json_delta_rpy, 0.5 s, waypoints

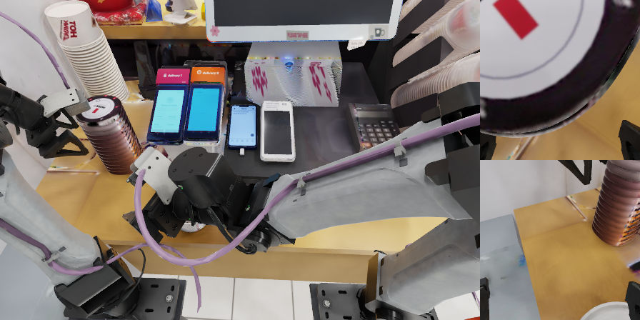R 145 186 157, 31 87 -38, 93 -36 -6, 89. L 302 393 146, 27 -32 -91, -82 -57 -4, 89. Camera -83 -1 561, 62 4 -79, 3 -100 -2

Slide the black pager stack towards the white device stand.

{"right": {"position": {"x": 33.1, "y": 6.1, "z": -9.8}, "rotation": {"roll": 0.1, "pitch": -3.4, "yaw": -4.2}}, "left": {"position": {"x": 10.1, "y": 9.4, "z": -6.2}, "rotation": {"roll": -0.8, "pitch": 2.7, "yaw": -2.8}, "grip": 1.00}}
